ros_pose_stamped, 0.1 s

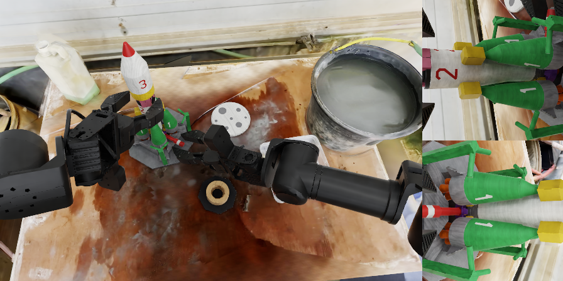R 500 56 40, 49 72 -49, 83 -56 0, 41. L 538 128 214, 82 -29 -49, 33 94 0, 72. Camera 155 -5 761, 44 -3 -90, -7 -100 0
right_pose: {position: {x: 0.4999, y: 0.0559, z: 0.0395}, orientation: {x: -0.761, y: -0.405, z: -0.448, w: 0.236}}
right_gripper: {position: 0.0415}
left_pose: {position: {x: 0.5382, y: 0.1277, z: 0.2144}, orientation: {x: 0.147, y: 0.851, z: -0.085, w: 0.497}}
left_gripper: {position: 0.0718}

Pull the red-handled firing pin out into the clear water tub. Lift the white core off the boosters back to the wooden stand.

right_pose: {position: {x: 0.4998, y: 0.0559, z: 0.0394}, orientation: {x: -0.761, y: -0.406, z: -0.449, w: 0.236}}
right_gripper: {position: 0.0401}
left_pose: {position: {x: 0.5425, y: 0.1258, z: 0.2066}, orientation: {x: 0.148, y: 0.852, z: -0.085, w: 0.496}}
left_gripper: {position: 0.0716}
